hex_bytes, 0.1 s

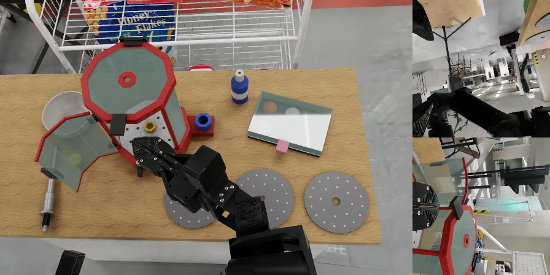R -176 611 283, -78 17 61, 62 1 79, 0. L -148 743 -39, 98 9 -17, 5 -98 -20, 90. Camera 851, -8 90 43, 100 9 0

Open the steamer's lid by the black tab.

800800800800800800FE6800800800800800800000
